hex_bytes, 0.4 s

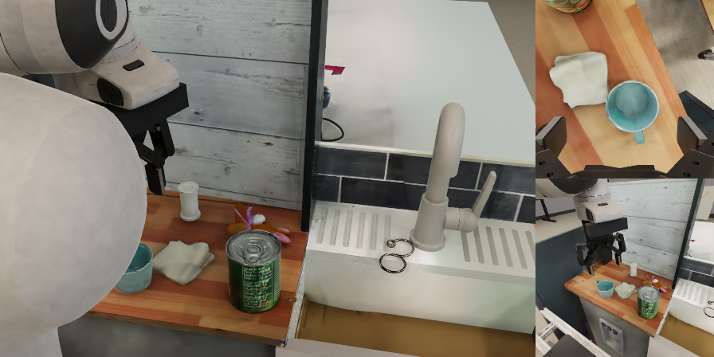R -164 387 544, 4 100 0, -60 3 -80, 85. Camera 639, 0 54 84, 100 0 0

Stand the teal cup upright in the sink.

7DD82189A7FC7FF858001
